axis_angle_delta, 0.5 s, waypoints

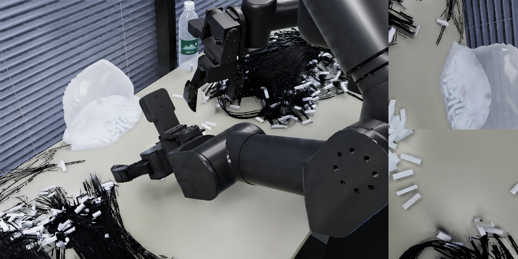R 280 -50 76, 13 -5 -99, -40 -91 0, 105. L 270 236 97, 81 -11 -58, -14 -99 -2, 105. Camera -246 665 707, 49 -60 -63, -77 -63 0

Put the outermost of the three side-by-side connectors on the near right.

right position: 0.4 -0.6 -1.2; rotation: 0.13 0.11 -0.99 13.8; gripper: 5.9
